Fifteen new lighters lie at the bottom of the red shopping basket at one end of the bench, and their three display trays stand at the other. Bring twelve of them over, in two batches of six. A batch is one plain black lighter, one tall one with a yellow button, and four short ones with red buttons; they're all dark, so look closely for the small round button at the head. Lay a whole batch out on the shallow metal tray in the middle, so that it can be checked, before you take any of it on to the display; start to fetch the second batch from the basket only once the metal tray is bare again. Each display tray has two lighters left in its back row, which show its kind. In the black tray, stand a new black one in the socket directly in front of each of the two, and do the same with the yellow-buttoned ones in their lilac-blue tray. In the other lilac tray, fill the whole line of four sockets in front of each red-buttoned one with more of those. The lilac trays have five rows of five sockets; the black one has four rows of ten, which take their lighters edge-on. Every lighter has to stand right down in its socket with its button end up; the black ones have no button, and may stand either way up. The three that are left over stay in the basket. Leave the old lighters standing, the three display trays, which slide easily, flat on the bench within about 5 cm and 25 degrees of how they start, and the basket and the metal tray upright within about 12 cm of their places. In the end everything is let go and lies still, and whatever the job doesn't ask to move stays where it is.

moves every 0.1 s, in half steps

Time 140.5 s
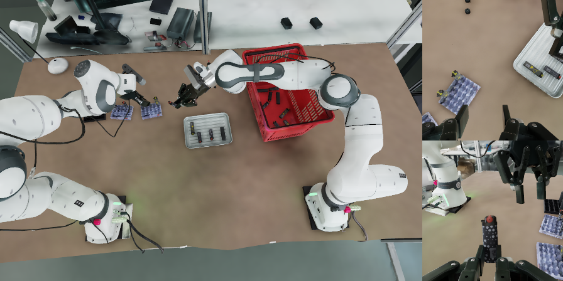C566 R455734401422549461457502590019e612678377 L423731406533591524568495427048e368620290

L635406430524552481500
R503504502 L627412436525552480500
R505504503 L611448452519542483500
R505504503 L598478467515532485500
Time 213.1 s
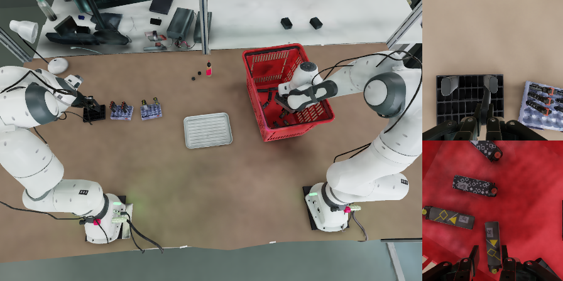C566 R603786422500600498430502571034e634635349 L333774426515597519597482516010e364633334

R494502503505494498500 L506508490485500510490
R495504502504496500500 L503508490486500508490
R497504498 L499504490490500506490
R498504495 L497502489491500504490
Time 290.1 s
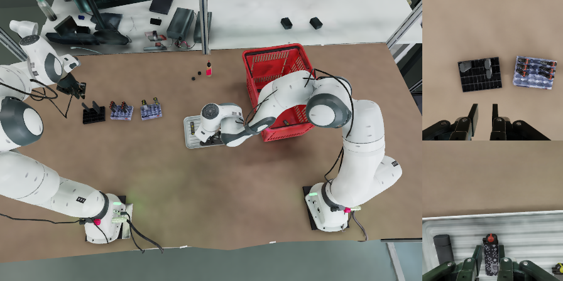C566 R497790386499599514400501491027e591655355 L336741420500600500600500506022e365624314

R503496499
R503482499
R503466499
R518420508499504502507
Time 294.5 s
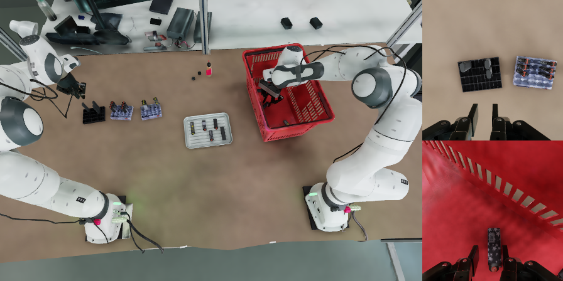C566 R577785435482597481428500569035e634649364 L336741420500600500600500506022e365624314

R492508507
R495506504
hold
hold
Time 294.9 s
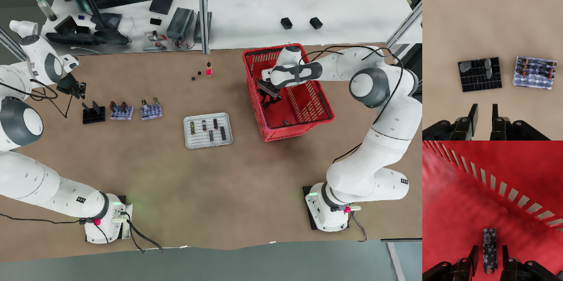C566 R576786436482597481428500569035e634650365 L336741420500600500600500506022e365624314

R503498499
R502496497
R502496497
R502496497
R502496497
R502496497
R502496497
R502496497
R500502496503500504500
R498506495504500505500
R498508495504498505500
R499512493
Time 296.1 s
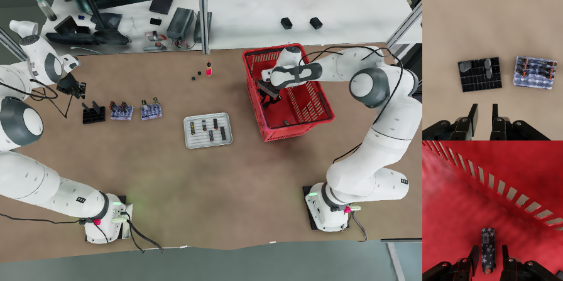C566 R575787437482597482428499570035e634651365 L336741420500600500600500506022e365624314

R501512494
R501512494
R502512497
R502514497
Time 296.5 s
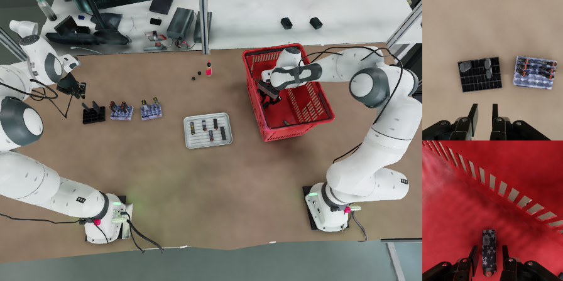C566 R575788436481597482428499570035e634651366 L336741420500600500600500506022e365624314

R503514499
R503516499
R503516499
R501516498
R501514498
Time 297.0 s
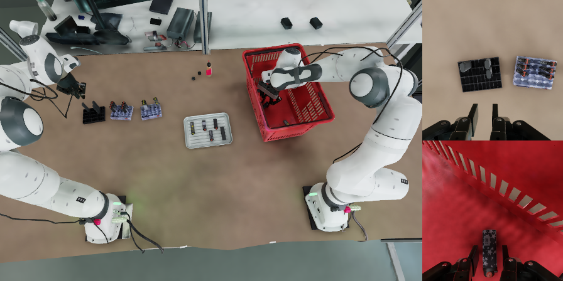C566 R575788436482597482428499569035e634651366 L336741420500600500600500506022e365624314

R501512498
R502512501
R502512501
R503510499
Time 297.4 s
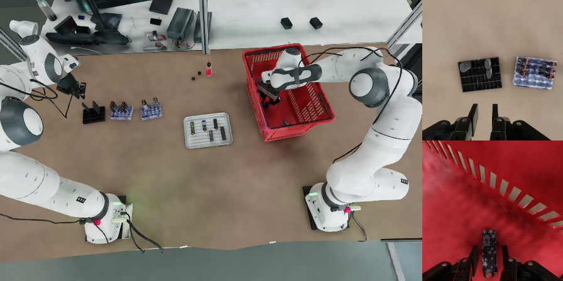C566 R575789436481597483428498570035e634651366 L336741420500600500600500506022e365624314

R501508498
R500504500501498503464
R500498500499498502464
R498496499500500500466
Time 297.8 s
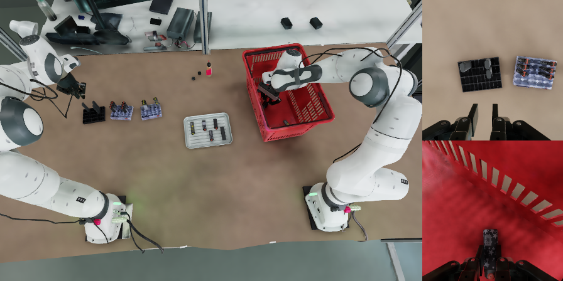C566 R576790436480597483428498569019e635651366 L336741420500600500600500506022e365624314

R500500500500500500481
R500500500500500500481
R500500500500500500481
hold
R498458499
R497418498
R497390498
R499370493
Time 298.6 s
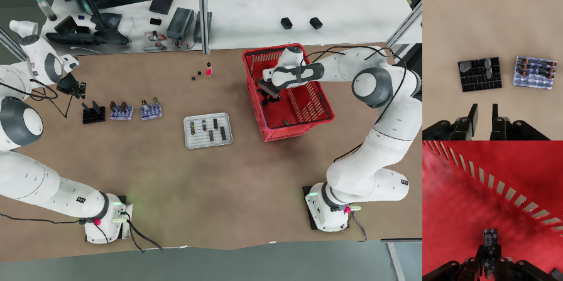C566 R575786437480597484428496569019e635650365 L336741420500600500600500506022e365624314

R502376488
R501388482
R500414479495502502490
R499432477495502502490
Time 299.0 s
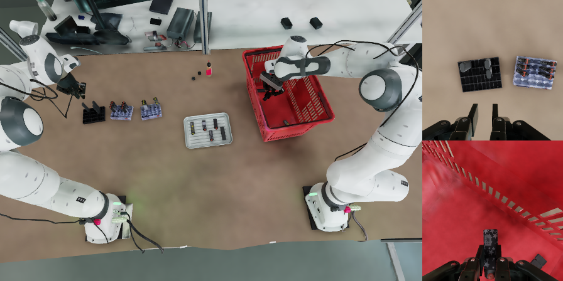C566 R576770439481597486427496569019e635643358 L336741420500600500600500506022e365624314

R497454476495502502490
R497466476495502502490
R496474475492502502490
R496474475492502502490
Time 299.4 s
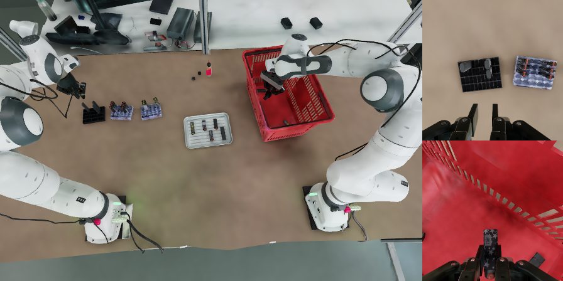C566 R576769438481597486427496569019e635642357 L336741420500600500600500506022e365624314

R496474477494502503490
R496474479495502502490
R498476483
R500482488
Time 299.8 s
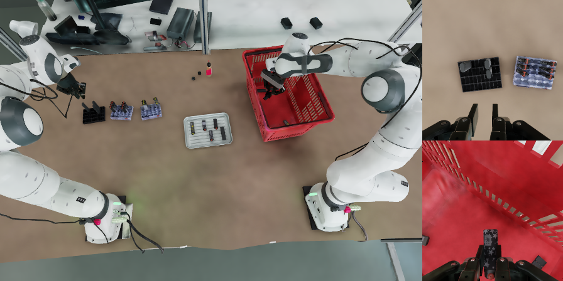C566 R575766436480597483428497569019e635640356 L336741420500600500600500506022e365624314

R500490491
R500498496
hold
R499504502
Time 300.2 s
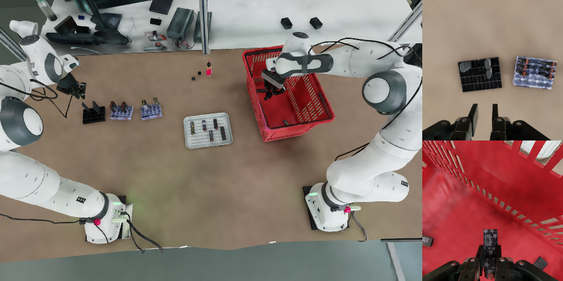C566 R576765435481597483428498569019e634639354 L336741420500600500600500506022e365624314

R500504504
R499502506
R499502506
R499502506
R499502506
R499502506
R499502506
R497450505
R495398504
R494350499500522496490
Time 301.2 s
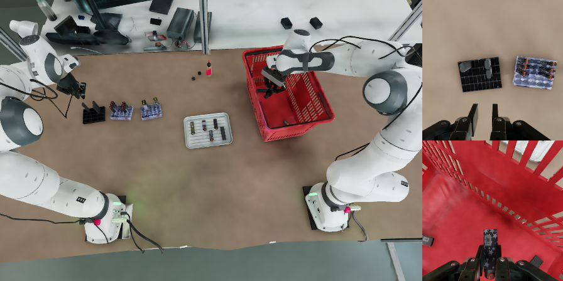C566 R575759436479596483429497570019e634637352 L336741420500600500600500506022e365624314

R491320491500540488490
R489312483500556484490
R485314473499566481490
R462334461501570482490
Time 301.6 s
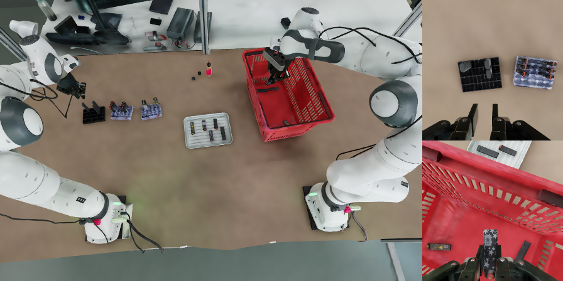C566 R573736436480597487445499583019e631630341 L336741420500600500600500506022e365624314

R440350451501572482490
R407382437500572484490
R385406427501572487490
R371434419500572488490
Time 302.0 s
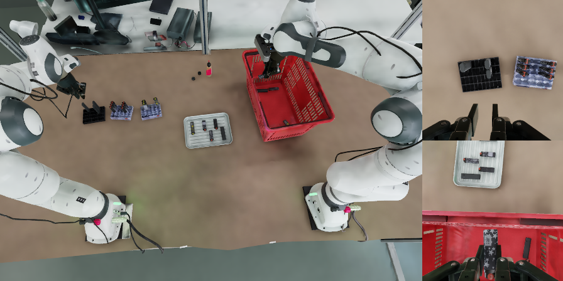C566 R560715429484598495476501597019e625625328 L336741420500600500600500506022e365624314

R367452417501574489490
R366466419501574489490
R368476425505574491490
R369484432508574490490
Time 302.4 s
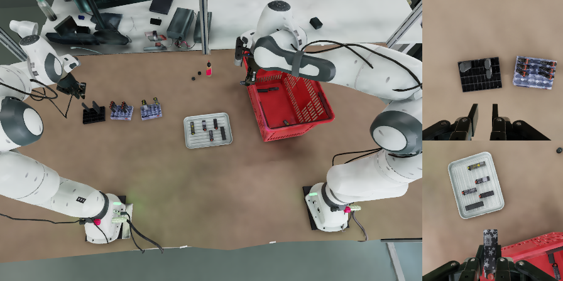C566 R535709413486599499516504599019e620624322 L336741420500600500600500506022e365624314

R367490438512574491490
R364496441511572492490
R355502445511572497490
R346514447509572500490
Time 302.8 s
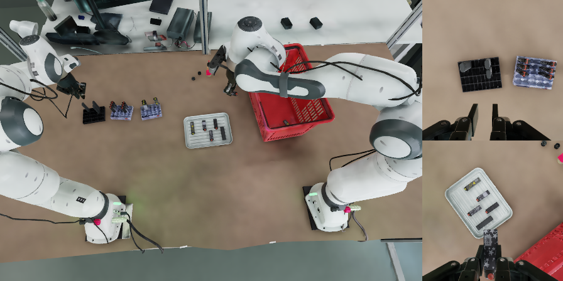C566 R516708399492599508550497587019e615624322 L336741420500600500600500506022e365624314

R342524451510572503490
R341542453509572505490
R338554454508572507490
R357586464510572508490
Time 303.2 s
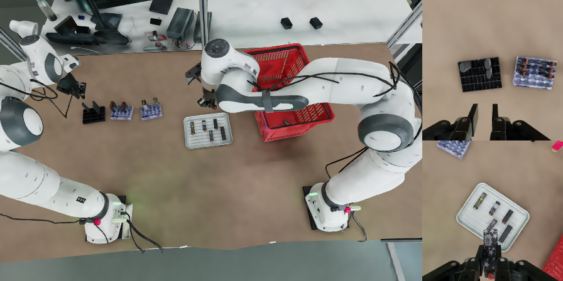C566 R495713387494599514576495564019e607629329 L336741420500600500600500506022e365624314

R374612476510572508490
R413642495511572509490
R443662512513572510490
R468670521513564510490
